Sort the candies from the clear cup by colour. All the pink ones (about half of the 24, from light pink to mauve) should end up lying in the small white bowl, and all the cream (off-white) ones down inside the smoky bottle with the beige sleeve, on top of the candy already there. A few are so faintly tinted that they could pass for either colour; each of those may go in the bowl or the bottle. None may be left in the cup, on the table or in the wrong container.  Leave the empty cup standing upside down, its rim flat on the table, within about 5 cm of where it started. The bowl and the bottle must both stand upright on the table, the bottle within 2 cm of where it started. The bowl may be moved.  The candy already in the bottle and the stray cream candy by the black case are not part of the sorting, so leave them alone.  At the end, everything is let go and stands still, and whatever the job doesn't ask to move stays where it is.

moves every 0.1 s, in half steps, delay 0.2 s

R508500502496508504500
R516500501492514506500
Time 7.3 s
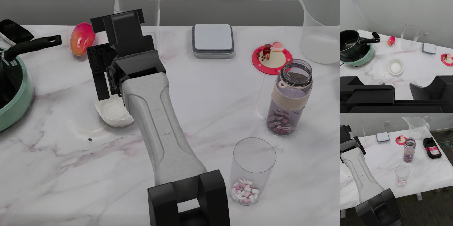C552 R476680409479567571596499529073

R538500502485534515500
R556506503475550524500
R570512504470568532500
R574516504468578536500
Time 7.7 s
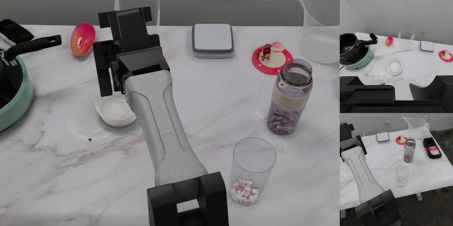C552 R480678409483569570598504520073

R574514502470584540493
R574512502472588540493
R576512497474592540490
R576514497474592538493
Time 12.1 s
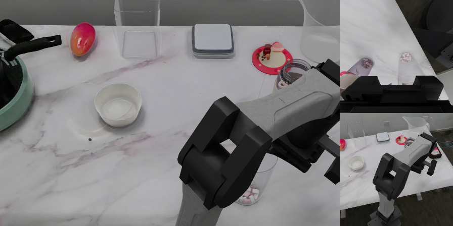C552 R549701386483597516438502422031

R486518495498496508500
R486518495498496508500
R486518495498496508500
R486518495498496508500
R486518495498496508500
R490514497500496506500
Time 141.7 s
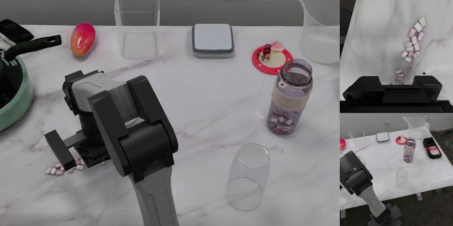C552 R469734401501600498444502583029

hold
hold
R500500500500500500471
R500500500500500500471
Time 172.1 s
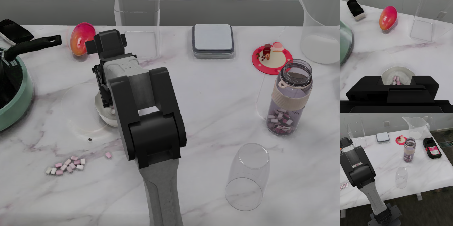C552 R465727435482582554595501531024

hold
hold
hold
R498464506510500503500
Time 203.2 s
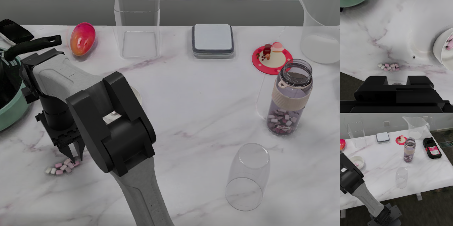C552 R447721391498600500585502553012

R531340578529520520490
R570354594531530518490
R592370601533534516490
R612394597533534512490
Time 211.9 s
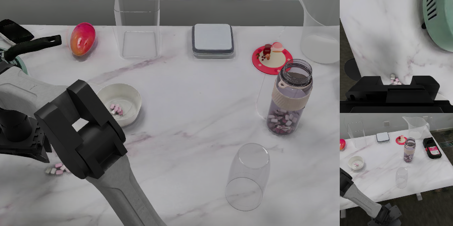C552 R430725393498600501505499600027

R495546482494502494500
R497552480494504494500
R501548480494504494500
R503536484496504494500
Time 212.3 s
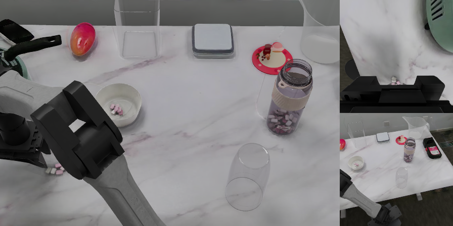C552 R428728392499600501506499600034

R501530490496502496500
R504524492
R504518494
R506514494
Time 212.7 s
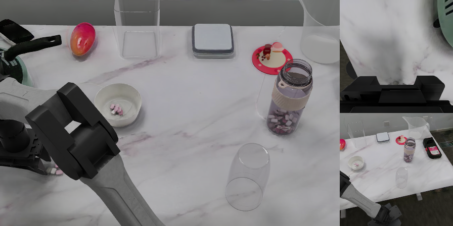C552 R428733391500600499507501600034

R504512494
R506514494
R506514494
R504512494
R506514494
R506512494
R506514494
R504514494
R506512494
R506512494
R507520490496500496500
R511528485494500496500
R511528485494500496500
R509522487496498496500
R506516492
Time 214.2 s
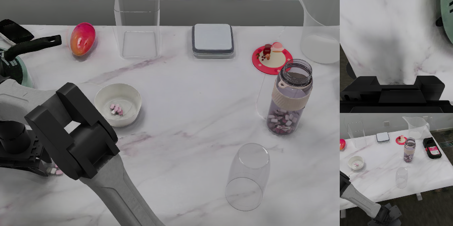C552 R428734390501600499507501600034

R504514492
R504514492
R504514492
R504514492
R504514492
R506514492
R506514492
R506514492
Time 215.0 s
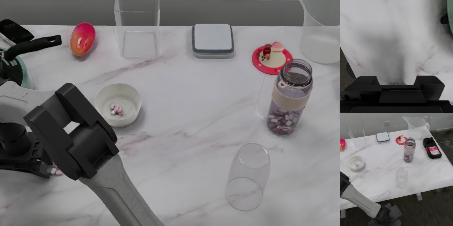C552 R429735390502600499507501600033

R506514492
R504514492
R506508492
R506504492
R504504492496500498467
R504504492496500498467
R504504494496500498482
R504504496496500498488
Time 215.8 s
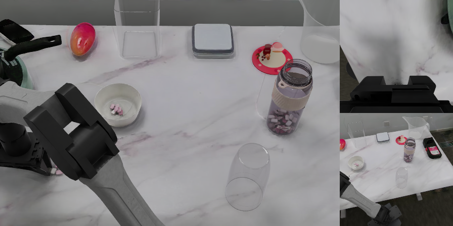C552 R428735390502600498507501600015

R504504496496500498488
R504504496496500500488
R504504496
R506504496
R504504496
R504504496
R506504496
R504504496
R504504496
R506504496
R504504496
R506504496
R504504496
R504504496
R506504496
R498476500502500506490
R492446504507500514490
R487398515513502517490
R482352527517504523490
R487310549524512531490
R494292568530518536490
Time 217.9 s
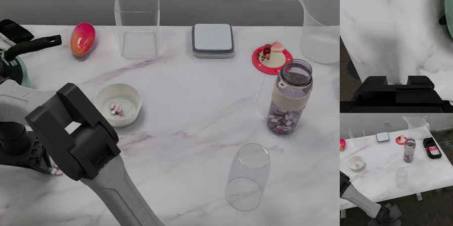C552 R429731389501600498507502600013

R529296580532530536490
R560310591532540534490
R592334595530550530490
R610350596530556530490
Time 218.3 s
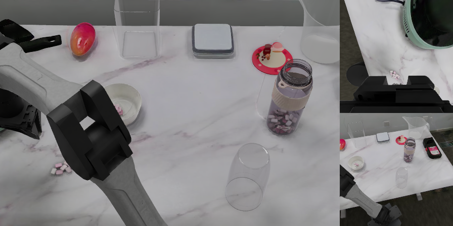C552 R429704397488599509516492598013

R628368591530562528490
R639378586530564526490
R651388577527566522490
R659396571527566522490
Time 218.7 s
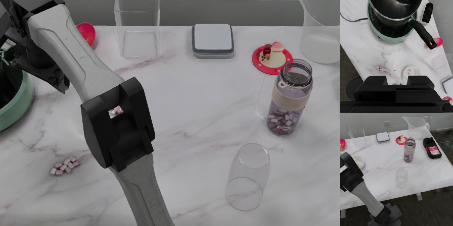C552 R445686414481595526545485588013

R666406560529568520490
R671410550529568518490
R673410538531568516490
R676414529533566516490
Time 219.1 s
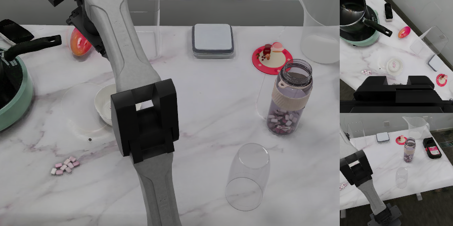C552 R471677428485590541575483564013

R679416515533566514490
R680420499531566512490
R679428483529566510490
R677434475529566508490
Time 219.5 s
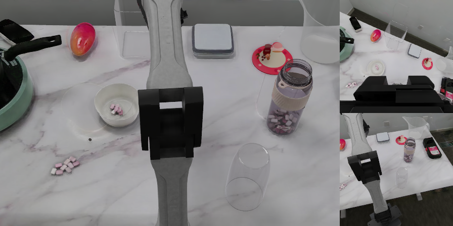C552 R500670435497584554594484531013

R676442459527566508490
R675454445525566509490
R672468436523566509490
R668478430520566507490
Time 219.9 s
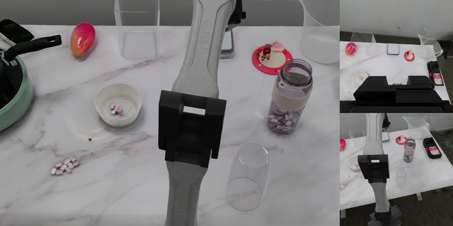C552 R531664434514577562599487493013

R654510435513562511490
R641536443509558513490
R593558472501542516490
R550576501495526518490
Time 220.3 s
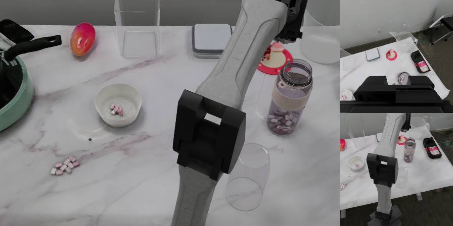C552 R559666427533573560591493459013

R519570515493514514490
R505558514495508512490
R500526506498506506490
R498506504
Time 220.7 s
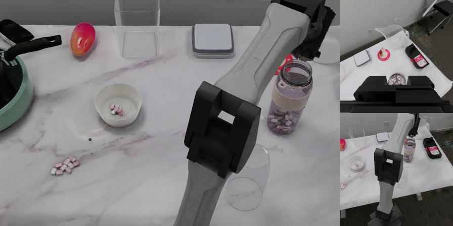C552 R569677426534577553585499447013

R498500502502502502515
R500502500500502500515
R500502498500502500514
hold
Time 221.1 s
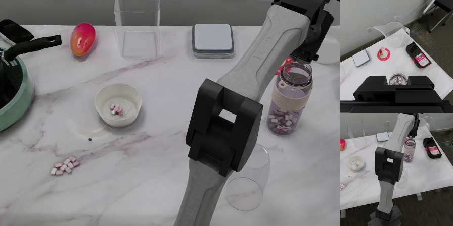C552 R569679427534578553584501445021

hold
R502498496
R502498496
R502498496
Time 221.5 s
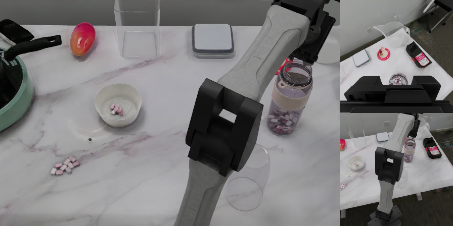C552 R569680427534578553584501445027

R502496496
R502496496
R502496496
R502494498
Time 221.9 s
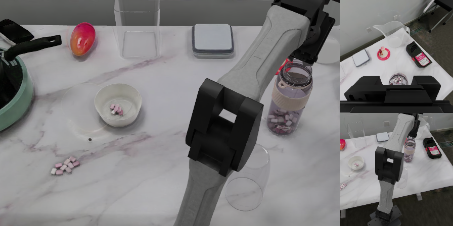C552 R569680427534578553584501445027

R502494496
R502494496
R502494498
R495458488508502494500
R491420479515502489500
R448414499507482488500
R407412520501464486500
R368430544493444482500
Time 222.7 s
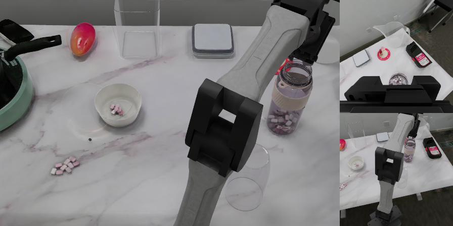C552 R568679427533578553584501446027

R355452553489432481500
R354486545483426479500
R358508539479424479500
R355514525479422477500
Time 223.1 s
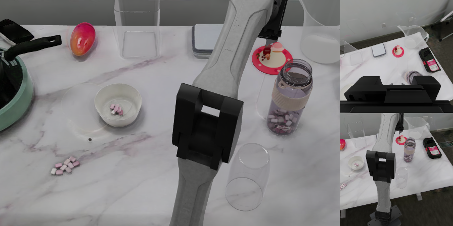C552 R543670433521580557596495472027

R353508519483422477500
R350506507487420477500
R352508501489420477500
R355516487489418477500
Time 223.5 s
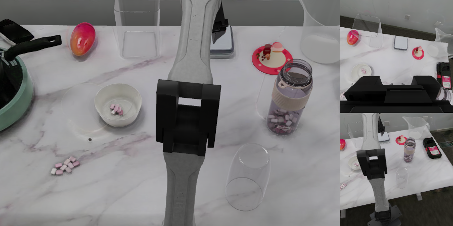C552 R515676437504586550598486516027

R356528477485418477500
R359540462482416475500
R361544456484416475500
R366550444484416475500
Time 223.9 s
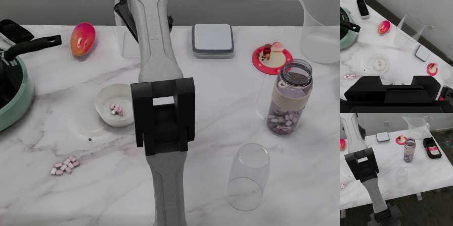C552 R486679434492590543580480557027

R372550438487416477500
R379552427489418479506
R385552423491418481506
R395554412493420480505
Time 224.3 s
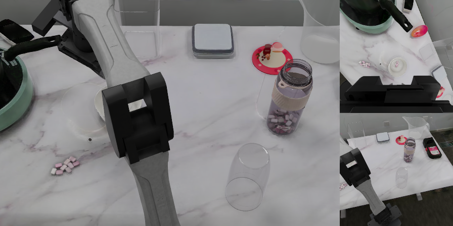C552 R461690423486595527544481588028

R402552408495420484500
R418560405493430484500
R430562408491438487500
R452558433493460490500
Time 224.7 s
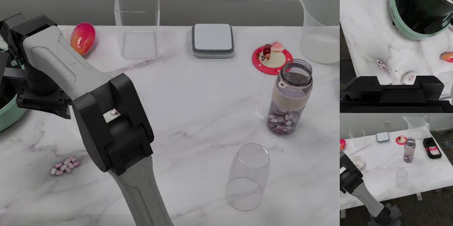C552 R441705406489599512501488599032

R467560456491480490500
R487554477494494492500
R495554486494500492500
R499542488494502492500
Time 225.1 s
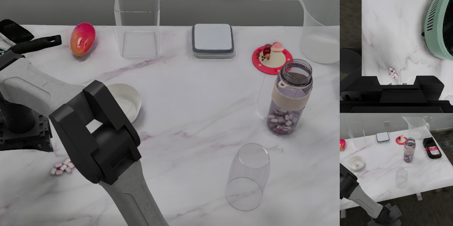C552 R432716394493600505479494598032

R497530490496504494500
R496520492
R498516492
R500510494
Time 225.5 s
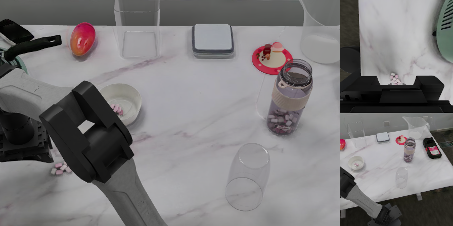C552 R432723392497600502479498598032

R502506498
hold
hold
hold
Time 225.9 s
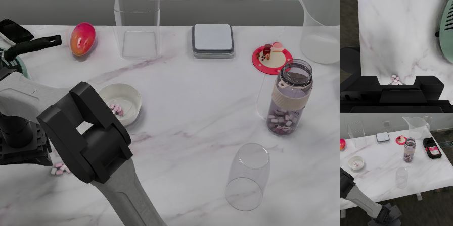C552 R431725391497600501480498598032

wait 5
R502506496498494498500
R501512490498486498500
R501526486496488496500
R499538482496492494500
R495538486496494494500
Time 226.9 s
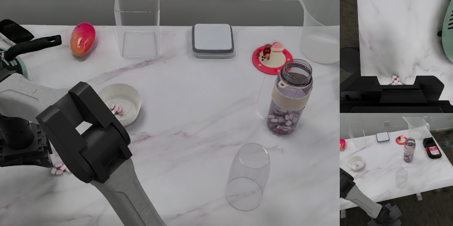C552 R432726391498600501479499598033

R497536484496496494500
R497526490
R498518494
R498510498
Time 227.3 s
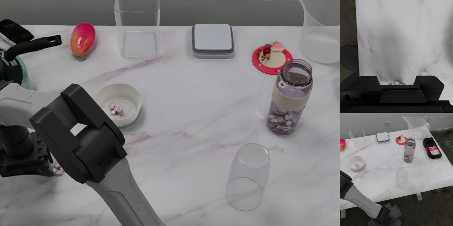C552 R431732389501600499476502597033

R500506498
R500502496
hold
hold
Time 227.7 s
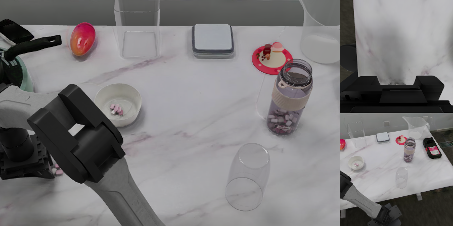C552 R431734388501600498476502597033

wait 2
R506500504500504500500
R513500511500506500500
R511500511
R509500510
R509500510
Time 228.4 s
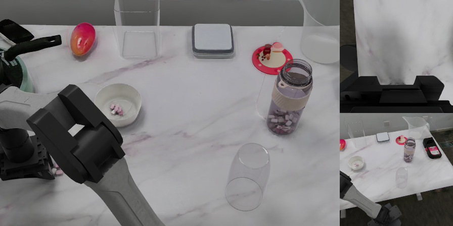C552 R431734388502600498476502597033

R509500510
R509498510
R507498510
R506498508
R504498508
R506498508
R504498508
R504498508
R504498508
R504498508
R506498508
R504498506
R502498504
hold
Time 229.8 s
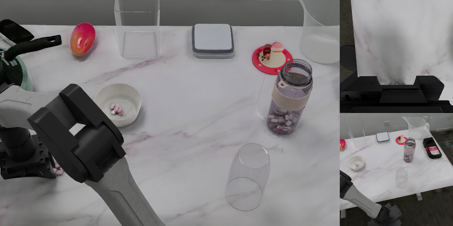C552 R432734389501600498477502597033

R498506500
R498512498
R498512498
R502510496
R502506496498498498467
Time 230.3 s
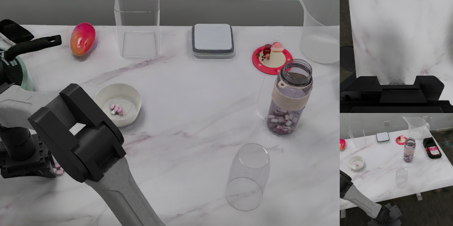C552 R431735389501600499478501597033

R502506496498498498467
R502506496498498498481
R502504496498498498488
R502504496498498498488
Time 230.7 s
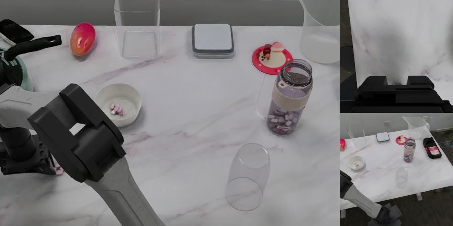C552 R431735389501600499478501598013

R502506498498498498488
R502504498
R502504498
R500504498
R500504496
R502504498
R502504498
R502504498
R502504496
R502504498
R494476502504498506490
R488448507511498511490
R487400519511502513490
R484352529513506515490
R491314559519518523490
R505300582526530531490
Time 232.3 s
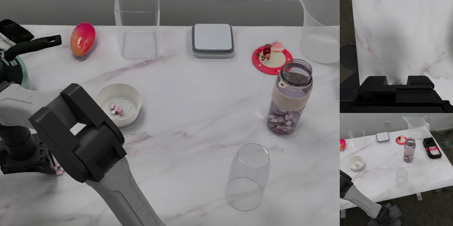C552 R432731389503600497478503598013

R546314593528546530490
R572336598528556530490
R598362594526564529490
R614376591526570527490
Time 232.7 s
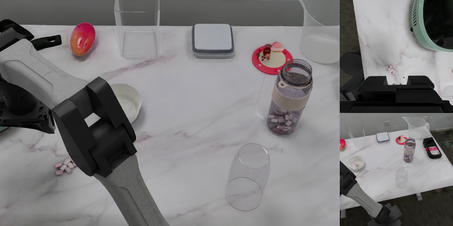C552 R436705402493600506496494600013

R625386583528572526490
R633392578530574526490
R640400568530576524490
R646404561532576524490
